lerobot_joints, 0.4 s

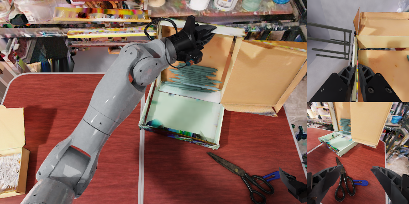R joints -130 -76 151 -121 9 28 71, 250 -416 166, 75 29 -59, 35 -94 -1, 79. L joints 42 -88 -53 -71 45 -17 -27, 608 -180 355, 53 -84 -7, -18 -3 -98, 4. Camera 103 -4 835, 48 0 -88, 0 -100 0
{"right_j1.pos": -130.4, "right_j2.pos": -76.2, "right_j3.pos": 151.0, "right_j4.pos": -121.1, "right_j5.pos": 8.6, "right_j6.pos": 28.4, "right_j7.pos": 71.1, "right_grip.pos": 100, "left_j1.pos": 41.6, "left_j2.pos": -87.9, "left_j3.pos": -52.6, "left_j4.pos": -70.8, "left_j5.pos": 44.9, "left_j6.pos": -17.3, "left_j7.pos": -27.4, "left_grip.pos": 5}

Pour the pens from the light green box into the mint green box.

{"right_j1.pos": -130.4, "right_j2.pos": -76.2, "right_j3.pos": 151.0, "right_j4.pos": -121.1, "right_j5.pos": 8.6, "right_j6.pos": 28.4, "right_j7.pos": 71.1, "right_grip.pos": 100, "left_j1.pos": 51.7, "left_j2.pos": -82.0, "left_j3.pos": -50.7, "left_j4.pos": -84.2, "left_j5.pos": 52.6, "left_j6.pos": -16.8, "left_j7.pos": -16.6, "left_grip.pos": 0}
